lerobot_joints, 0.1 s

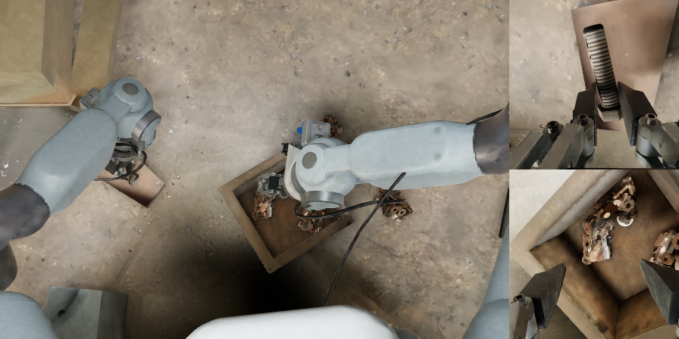R joints 9 60 -95 96 154 3 37, 343 -52 122, 5 21 -98, -20 -96 -22, 65. L joints 13 -61 56 -59 -149 7 -71, 429 255 57, -16 19 -97, 69 -68 -24, 19. Camera 107 20 1450, 21 -2 -98, -10 -99 0
{"right_j1.pos": 8.9, "right_j2.pos": 59.8, "right_j3.pos": -94.6, "right_j4.pos": 96.5, "right_j5.pos": 154.1, "right_j6.pos": 3.4, "right_j7.pos": 36.8, "right_grip.pos": 64, "left_j1.pos": 13.2, "left_j2.pos": -60.6, "left_j3.pos": 55.9, "left_j4.pos": -58.6, "left_j5.pos": -148.9, "left_j6.pos": 7.4, "left_j7.pos": -71.3, "left_grip.pos": 18}

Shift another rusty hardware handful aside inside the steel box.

{"right_j1.pos": 4.4, "right_j2.pos": 58.4, "right_j3.pos": -89.7, "right_j4.pos": 96.4, "right_j5.pos": 151.5, "right_j6.pos": 4.2, "right_j7.pos": 39.2, "right_grip.pos": 65, "left_j1.pos": 13.7, "left_j2.pos": -61.2, "left_j3.pos": 56.1, "left_j4.pos": -57.0, "left_j5.pos": -148.7, "left_j6.pos": 7.8, "left_j7.pos": -70.5, "left_grip.pos": 0}
